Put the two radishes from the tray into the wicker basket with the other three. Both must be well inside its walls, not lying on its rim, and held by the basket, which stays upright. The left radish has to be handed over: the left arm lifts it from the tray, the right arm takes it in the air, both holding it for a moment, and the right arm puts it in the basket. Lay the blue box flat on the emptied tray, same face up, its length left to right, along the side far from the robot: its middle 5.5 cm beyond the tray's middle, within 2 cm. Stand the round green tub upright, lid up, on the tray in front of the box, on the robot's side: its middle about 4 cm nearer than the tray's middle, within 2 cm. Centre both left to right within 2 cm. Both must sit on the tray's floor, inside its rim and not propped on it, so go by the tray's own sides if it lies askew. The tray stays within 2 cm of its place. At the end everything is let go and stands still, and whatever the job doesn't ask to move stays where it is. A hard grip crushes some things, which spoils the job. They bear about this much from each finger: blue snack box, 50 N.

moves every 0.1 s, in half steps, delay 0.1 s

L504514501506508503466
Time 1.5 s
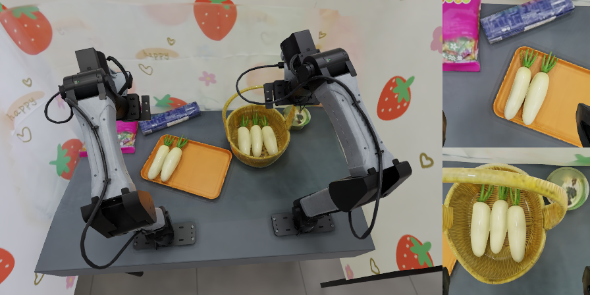C558 R543636374495587550599500510098 L430636362497589546600498509098

L510528502512516504466
L520572491513526506481
L525598484517536507500
L528628476517542507500
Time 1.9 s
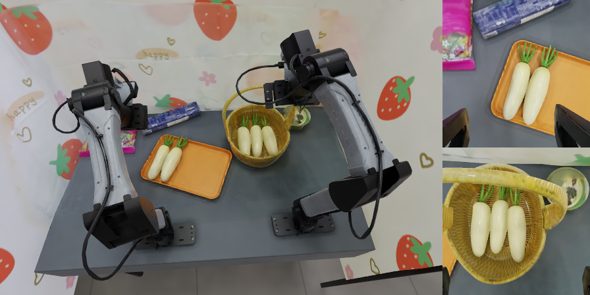C558 R543636374495587550599500510098 L433649358501589545600499501065

L529640480517544507500
L529642482515544504500
L529638484514542504500
L522608487512534502500
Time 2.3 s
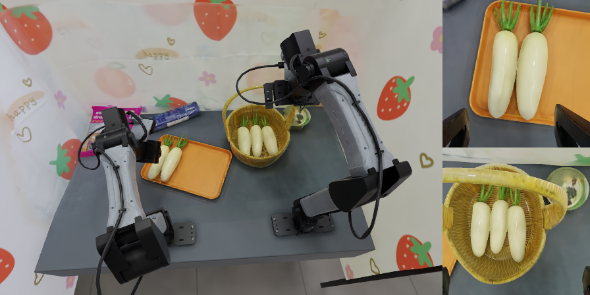C558 R543636374495587550599500510098 L438677350509590543599498483065

L520584491512528502500
L512542500510518502500
L508518501508510499500
L505500507506506499500
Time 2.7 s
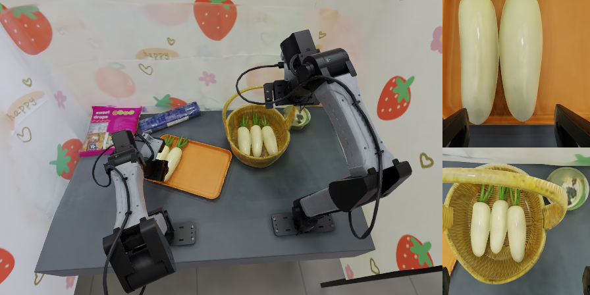C558 R543636374495587550599500510098 L440689347513590542597498474065

L505498505506504499500
L506500501
L506500499
L506500499
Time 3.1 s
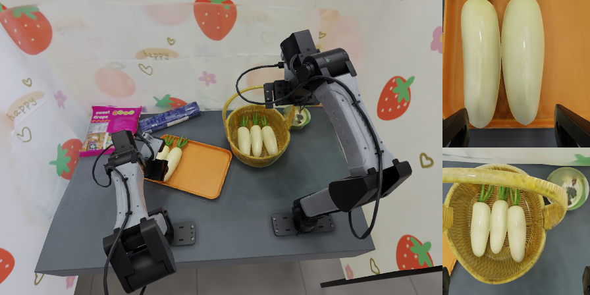C558 R543636374495587550599500510098 L440689347513589543596499474065

L506500499
L506500499
L504500501
hold
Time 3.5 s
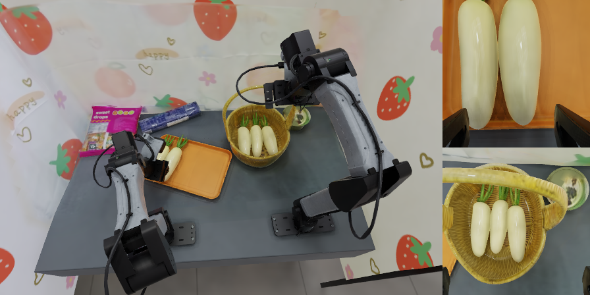C558 R543636374495587550599500510098 L440689347514589544596498472065

hold
hold
hold
L499510506502498500494
L500520514504496503494
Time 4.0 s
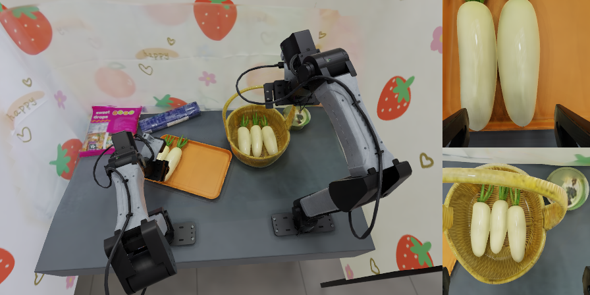C558 R543636374495587550599500510098 L440689348514588544596498472062

L507540519506496501500
L510554526506494501500
L511564530504494503500
L508560538504494503500
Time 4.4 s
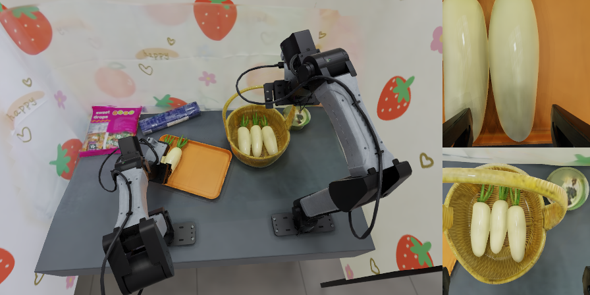C558 R543636374495587550599500510098 L443698349516588545596498471059

L504548539503494505500
L500536536505494505500
L498518526505494505500
L496510515502496502500
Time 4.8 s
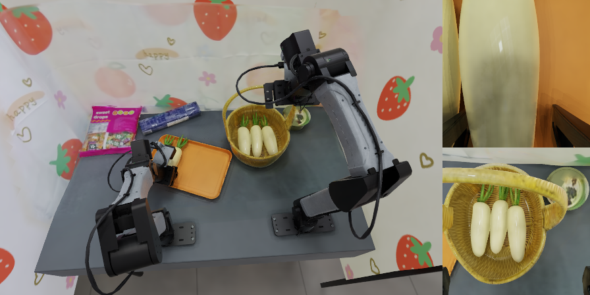C558 R543636374495587550599500510098 L445706352516589543596497471059

L494504509
L495504505
L497500504500496502460
L497500504500496502460
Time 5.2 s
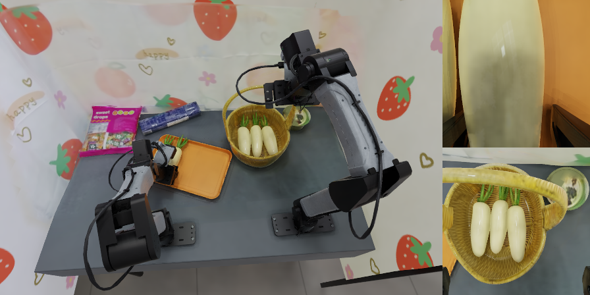C558 R543636374495587550599500510098 L445707352516589544596497471042

L495500503500496502460
L495500503500496502460
L497500504500498502460
L499490494496496501490
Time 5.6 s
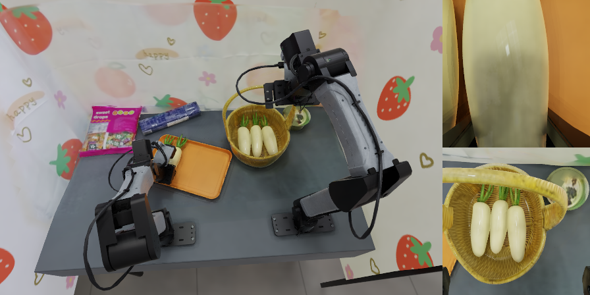C558 R543636374495587550599500510098 L445707352515589544596497472042

L500480486492496501490
L505452481490490500490
L511426480490486500490
L529408484496482501490
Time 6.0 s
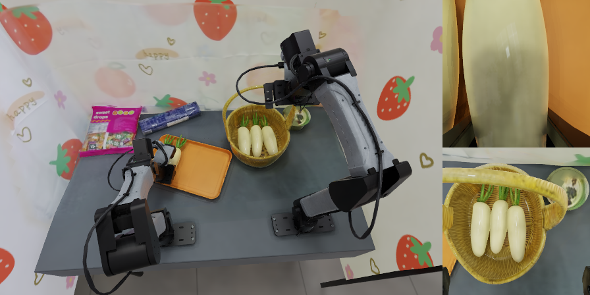C558 R543636374495587550599500510098 L446701351514590542597498474042

L542410478496478501490
L546432475494482499490
L540448478494482499490
L522468487496488499490
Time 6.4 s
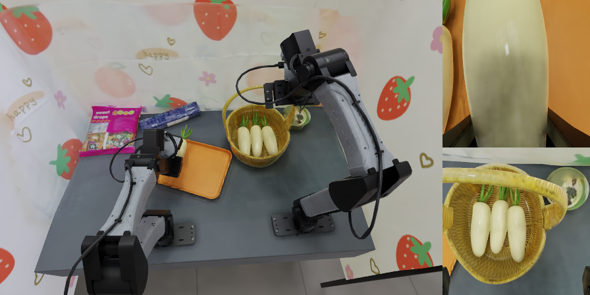C558 R543636374495587550599500510098 L455689350513589544597498477042

L513476496500494500490
L500482502
L495482503
L495482505
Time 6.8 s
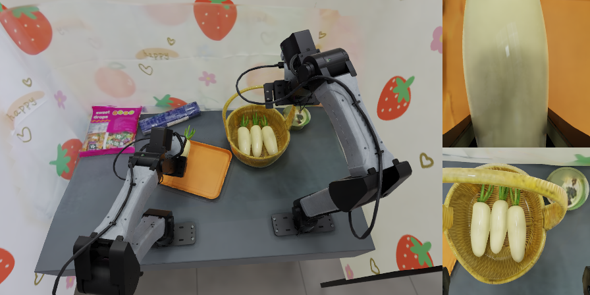C558 R543636374495587550599500510098 L457688349512589543598497478042

L495482505
L495482505
L495482505
L497484504
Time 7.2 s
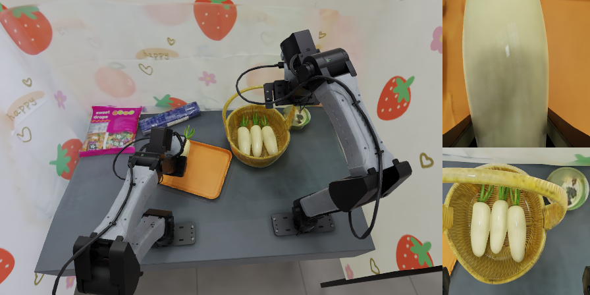C558 R543636374495587550599500510098 L457687350512589544598497478042

L498490502
hold
hold
hold
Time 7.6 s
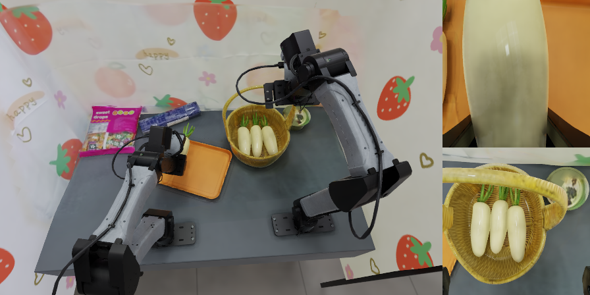C558 R543636374495587550599500510098 L457686350512589545598498479042

hold
hold
R516496488498494500500 L508494485498488502490
R532494475496488499500 L515490470493478503490
R568486456496484499500 L545476448495472503490
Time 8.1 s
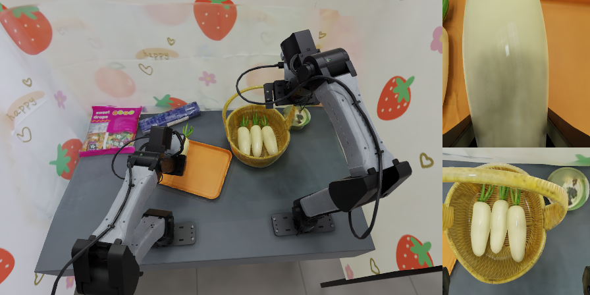C558 R545636374494587549599500511098 L459685348510589544598499481042

R595476438496480499500 L561466433497464504490
R614468431498482500500 L585458424499466504490
R614468431498480502500 L591452423501464504490
R593466452502482500500 L598456432503466505490
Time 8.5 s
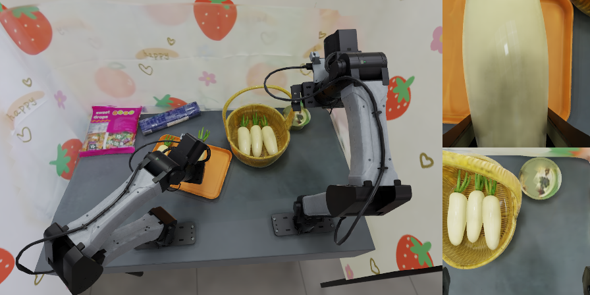C558 R567632367496587548600500508098 L478676336512589544598498479042

R572468467506484499500 L602464441503470507490
R533482481504486501500 L606476484505474505490
R510492485499492504500 L610484523506480501490
R494496489499494504500 L601498577506480501490
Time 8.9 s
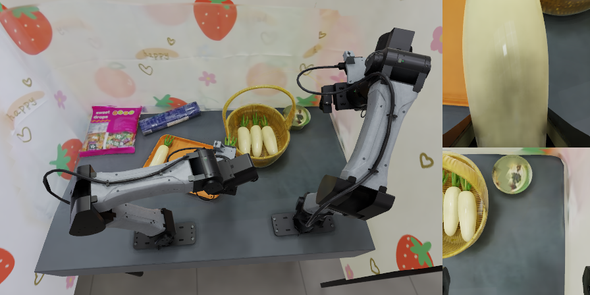C558 R579629363497587550600499508098 L501671330507590543599500484042

R489494492499494504500 L603508607506484501490
R489492492501496504500 L596518626503484505490
R491492494 L594522626503488509490
R491492494 L595524618501490508490
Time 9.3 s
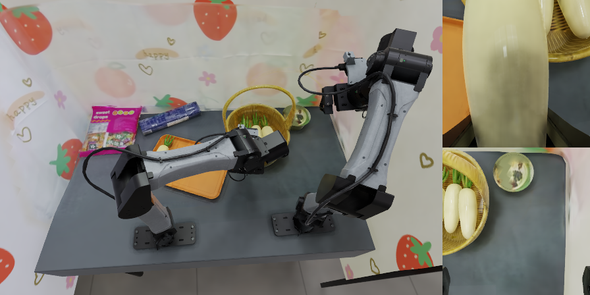C558 R578629363496587549600499509098 L518673348502590544600500496042

R491492494 L591524614498490510490
R493494493 L584528610501490506490
R495500493 L575532605501488506490
R495502491 L541550585501490504490
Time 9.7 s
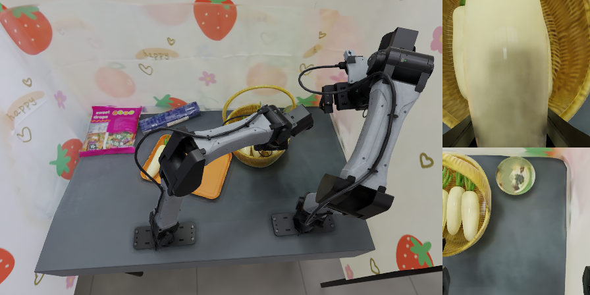C558 R578628363495586551600500510098 L536674368501589546600497503042

R495502491 L519564572502490502490
R495504491 L490582549499492506490
R497504491 L486592538499496506490
R497504491 L482594522499500508490
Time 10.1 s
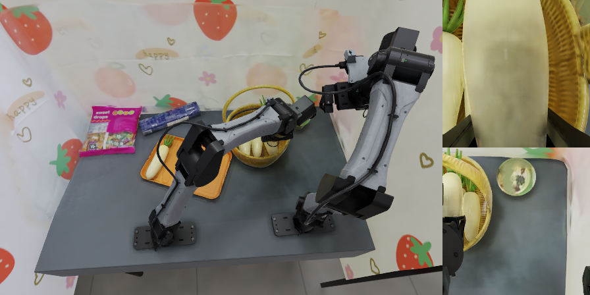C558 R578628363495585552599500510098 L539681378501588548599494508042

R497504491 L484590512496502512490
R497504491 L487568504496502510490
R497506491 L488552500496502510490
R497506491 L484542498494500511490
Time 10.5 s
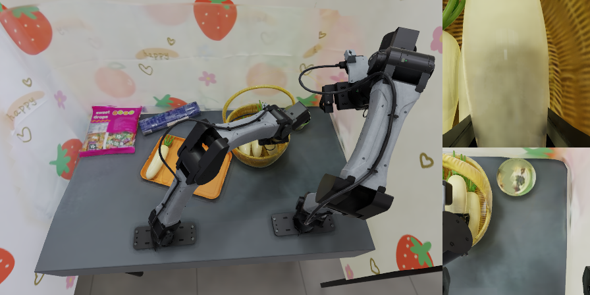C558 R578628363495585552599500510098 L538689379500588548600496508042

R497506491 L484536498494500511490
R497506491 L484534498494500509516
R495506491 L484532498496500510516
R495506491 L484530498496500510515
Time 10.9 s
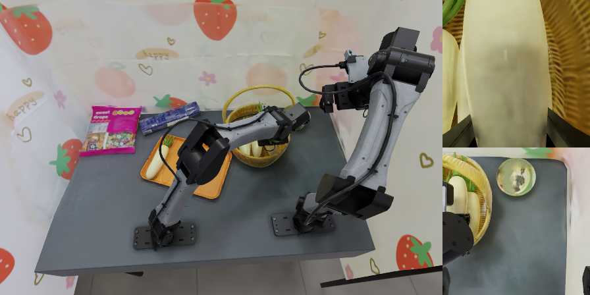C558 R578628363495585552599500510098 L538690379500588547600496509056

R495506491 L485532496494500509500
R495506491 L485530496496500510500
R495506491 L486526496496502510500
R495506491 L492516497497502506500
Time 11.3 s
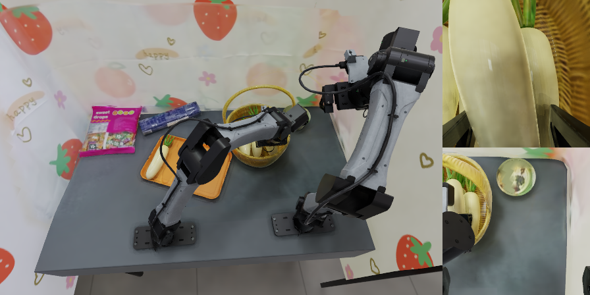C558 R578628363495585552599500510098 L536693379497589546600499509057

R497506491 L496506499
R497506491 L489492490497500506500
R497504491 L485478481497498508500
R497506491 L482442463494496509500
R495506491 L480408444495496507500
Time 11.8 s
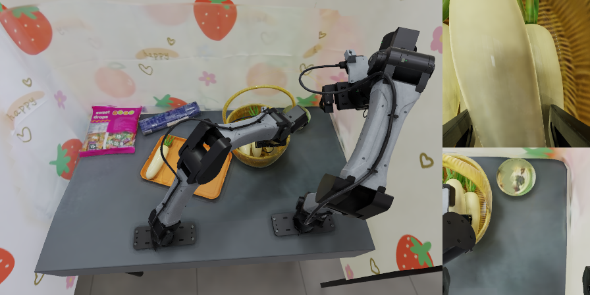C558 R578628363495585552599500510098 L535692378495589545600502508057

R495506491 L482376422498498502500
R497504491 L485354401499500494500
R497504493 L454364392496506487500
R497504493 L427384395493510483500
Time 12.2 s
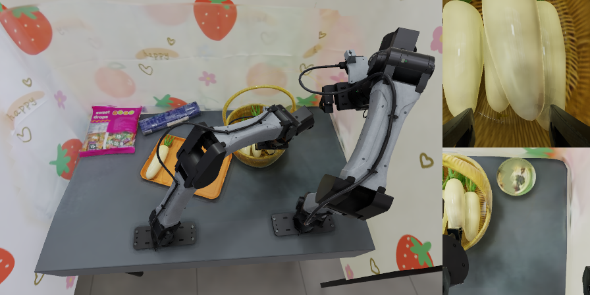C558 R578628363495585552599500510098 L534679366494590542600504505057

R497504493 L381432396482512487500
R499504494 L358472401475516492500
R497504493 L351498408470520497500
R497504493 L356504414468524499500
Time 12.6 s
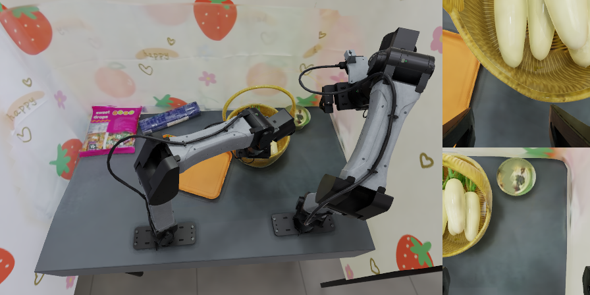C558 R578628363495585552599500510098 L510673350497594533600504500057

R497504493 L368506451466530497500
R499504492 L376510480466534499500
R499504494 L378516529464536498500
R497504493 L383522559462540498500
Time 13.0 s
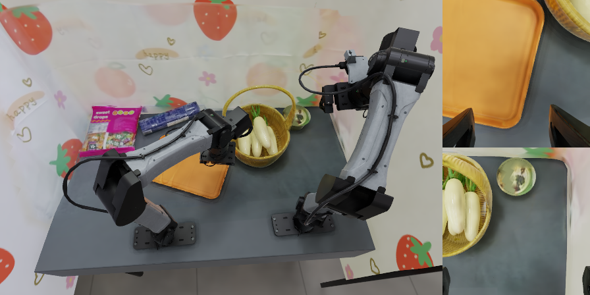C558 R578628363495585552599500510098 L486676349497599517600505493057

R497504493 L383522577460538496500
R497504493 L386522583460540496500
R499504492 L389512586467538491500
R497504491 L387504586473536490500
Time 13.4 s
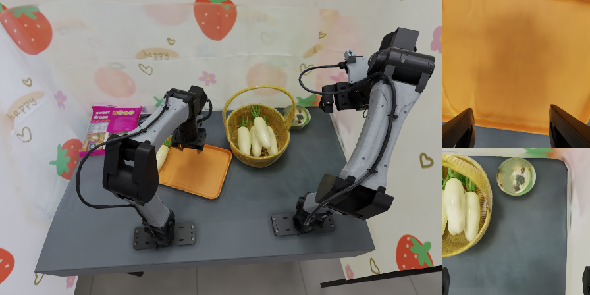C558 R578628363495586551599500510098 L463684365495600494599504485057

R497504491 L386504565483530491509
R495504491 L385506549491524494509
R495504491 L404504515497516495506
R497504491 L423500500501510494500
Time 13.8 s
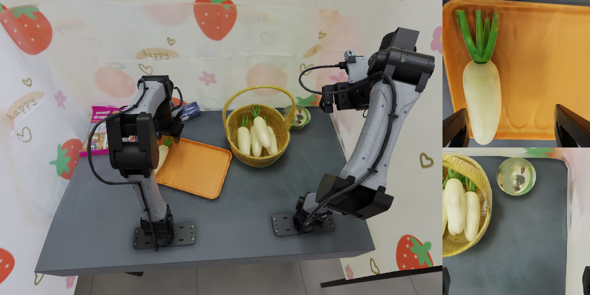C558 R578628363495586551599500510098 L441688375497599486598500478065

R497504491 L460492496503506494500
R497504491 L487492494503502494500
R495504491 L503490494
R495504491 L509488497
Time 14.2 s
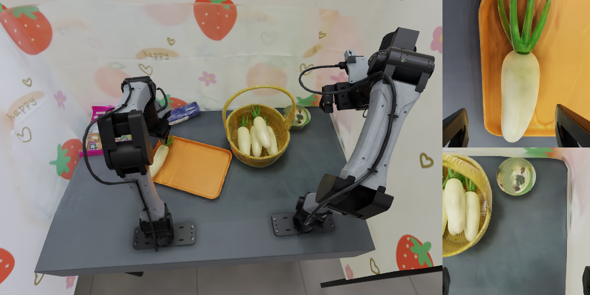C558 R578628363495586551599500510098 L434689374497599485597499478066

R497504491 L510486500
R497504491 L512486500
R497504491 L512486500
R495504491 L512486500
R495504491 L510486500
R495504491 L508486499
R497504491 L506486499
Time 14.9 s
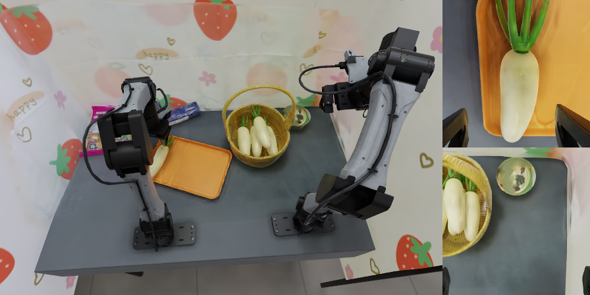C558 R578628363495586551599500510098 L435689374498599485597499477066

R497504491 L504488499
R495504491 L504492499
R495504491 L502496498
R495504491
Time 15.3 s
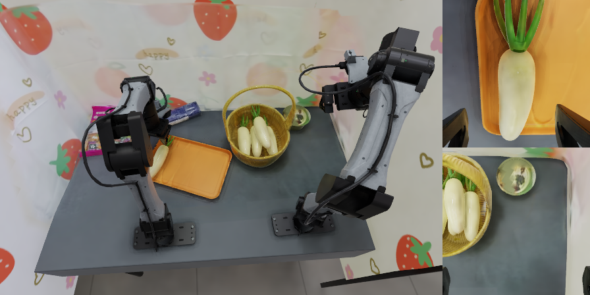C558 R578628363495586552599500510098 L435688374499599487597498477066

R497504493
R497504493
R497504493
R497504493
R497504493
R497504493
R497504493
R497504493
R497504493
R497506493
R497506493494500501500
R497508493494500501500
R497506491494500501500
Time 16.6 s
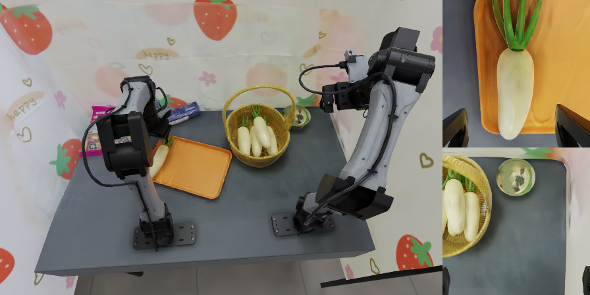C558 R578628363495585552600500510098 L435687374499599487597498477066

R497508491
R495506491
R495506491
R495506491 L499514506504506503500
R495506491 L498528512508512503500
R495506491 L499556508508518503500
R495506491 L500580502506522503500
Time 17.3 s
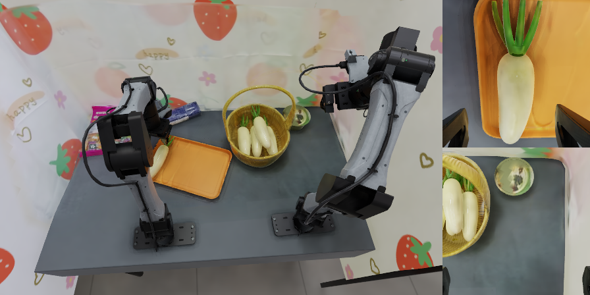C558 R578628363496586551600499510098 L436690374499599488597498474066

R495506491 L500588498504518503500
R495506491 L500586502506514503500
R495506491 L497572504504510503500
R495506491 L496564501502506502500
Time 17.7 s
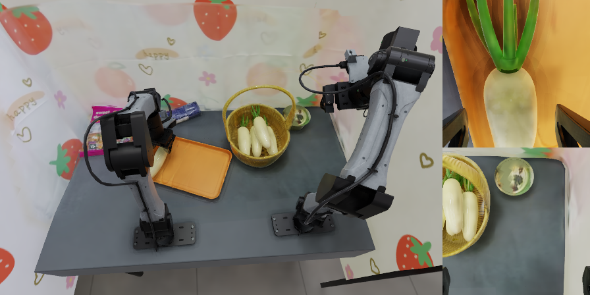C558 R578628363496586551600499510098 L437701372498599489595499468066

R495506491 L496548499498504502500
R495506491 L497540491494504501500
R480508487497504506481 L498532489494504501500
R465510480499508508481 L498528488494504501500
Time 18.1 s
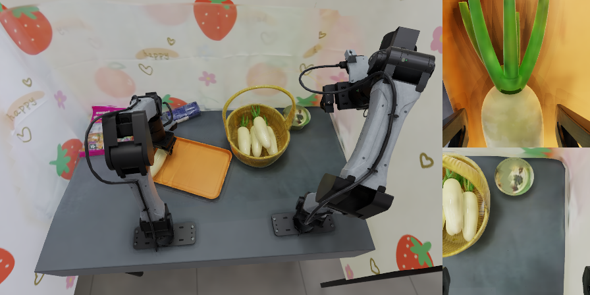C558 R578628364495586551600499510090 L437704373498600491595499468066

R430522471498512512490 L498526488492502501460
R404528465502516514500 L498526488492502501460
R384532468505516517500 L498526488492502501460
R381530481509520518500 L498524488494502501460
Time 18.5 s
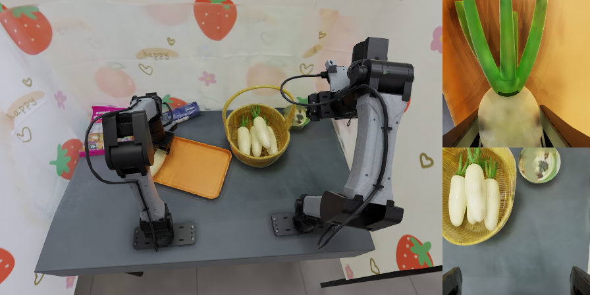C558 R560634355488589545599506514080 L437704373498600490595499468041

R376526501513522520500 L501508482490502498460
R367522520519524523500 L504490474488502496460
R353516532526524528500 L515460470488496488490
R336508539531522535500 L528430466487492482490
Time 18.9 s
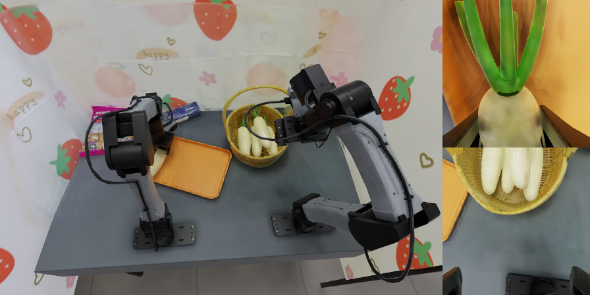C558 R540644343486593534598508520080 L437704372498599489595498468041

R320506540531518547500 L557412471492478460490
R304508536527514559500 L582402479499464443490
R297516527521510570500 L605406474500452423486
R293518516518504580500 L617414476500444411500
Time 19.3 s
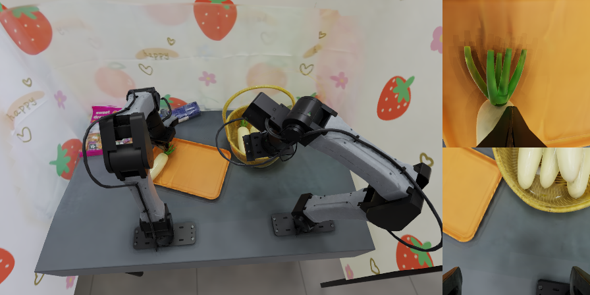C558 R519654338479592534596513523080 L446693369520597488595478478000

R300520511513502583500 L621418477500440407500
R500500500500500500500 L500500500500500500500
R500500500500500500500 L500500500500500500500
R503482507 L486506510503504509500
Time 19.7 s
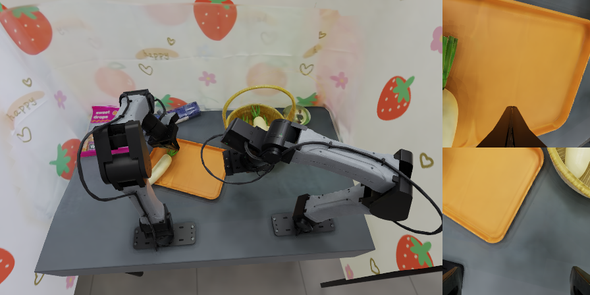C558 R514662334478593529596515522080 L453689368539592492591460491000

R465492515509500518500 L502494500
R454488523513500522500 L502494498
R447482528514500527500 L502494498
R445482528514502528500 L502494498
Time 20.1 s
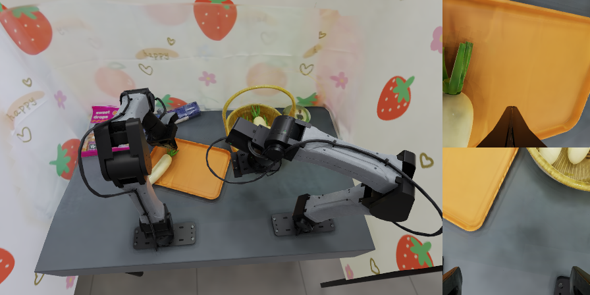C558 R517663332482595527597512523080 L453690368539592492591460491000

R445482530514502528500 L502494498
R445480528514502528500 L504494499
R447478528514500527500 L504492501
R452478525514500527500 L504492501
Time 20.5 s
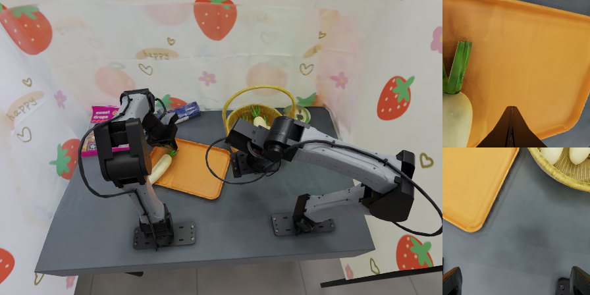C558 R515663333480594528596514523080 L453690368540591492591460491000

R458480522513502522500 L502494502
R467482519509502518500
R471484516508502513500
R478488511504500511500
